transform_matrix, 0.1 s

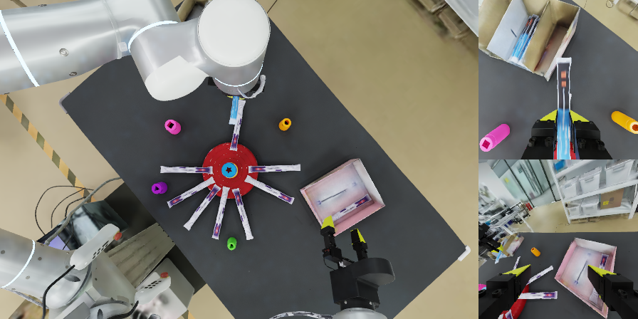R 704 -264 201, 56 53 -64, 37 -85 -37, 85. L 734 162 126, 3 4 -100, 68 -74 0, 16. Camera 601 -7 845, 3 4 -100, 77 -64 0
right matrix: 0.740 0.375 0.558 0.704 0.033 -0.849 0.527 -0.264 0.671 -0.372 -0.641 0.201; gripper: 0.085
left matrix: 0.735 0.677 0.033 0.734 0.676 -0.736 0.037 0.162 0.049 -0.005 -0.999 0.126; gripper: 0.016

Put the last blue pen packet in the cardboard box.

left matrix: 0.775 0.631 0.034 0.747 0.631 -0.776 0.023 0.200 0.041 0.004 -0.999 0.122; gripper: 0.000
